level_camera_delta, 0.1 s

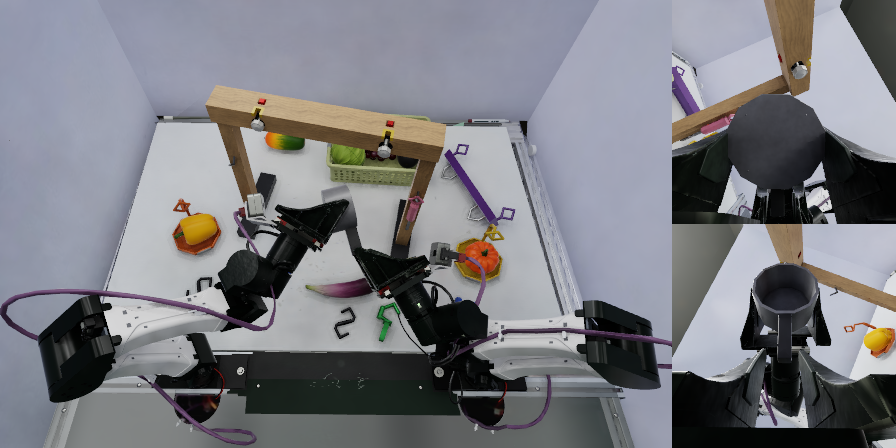R 56 644 322, -51 -38 77, -6 91 41, 34. L 11 611 395, 51 -34 79, 4 -91 -41, 78. Camera 944, 1 86 51, 100 -1 0

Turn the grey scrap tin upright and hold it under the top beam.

R490497509500499499499 L500500500500500500459
